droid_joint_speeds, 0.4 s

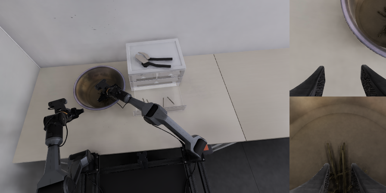R joints 59 155 -141 -3 38 8, 430 219 40, 44 50 -75, 71 -70 -5, 27. L joints 9 55 -41 2 50 -4, 227 353 199, 49 15 -86, 26 -96 -2, 45. Camera -115 -32 988, 46 -2 -89, -9 -100 -2

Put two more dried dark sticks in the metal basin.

[0.02, -0.51, 0.35, -0.11, 0.39, 0.43, 0.55, 0.00, 0.00, 0.00, 0.00, 0.00, 0.00, 0.53]
